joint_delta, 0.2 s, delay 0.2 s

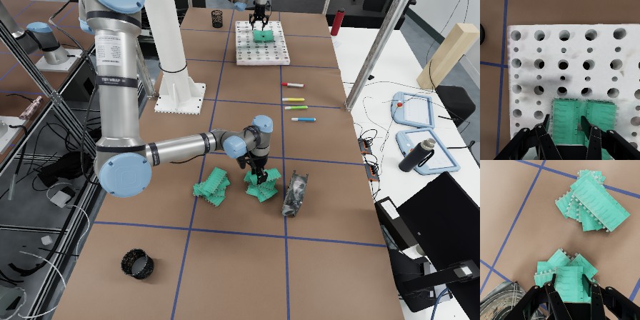R joints 52 -89 99 -76 118 197, 465 -566 55, 0 -16 -99, -43 89 -14, 60. L joints -67 -83 -88 -122 -138 -131, 431 700 78, -6 -10 -99, 99 10 -7, 70. Camera 419 -1140 1004, -3 57 -82, 100 7 1

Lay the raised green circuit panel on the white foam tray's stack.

R482534630368481428467 L519507328629523476517
